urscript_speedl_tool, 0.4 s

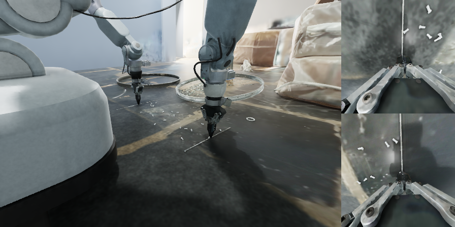R 148 326 586, 1 100 0, 64 0 -77, 1. L -196 328 994, 0 100 0, 64 0 -77, 1. Camera 338, 0 37 93, 100 1 0

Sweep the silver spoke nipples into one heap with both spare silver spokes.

speedl(in_tool([-0.001, -0.110, -0.001, 0.01, 0.00, -0.01]), a=5) # right
rq_move(255) # right
speedl(in_tool([0.000, 0.056, 0.000, -0.01, 0.00, 0.00]), a=5) # left
rq_move(255) # left
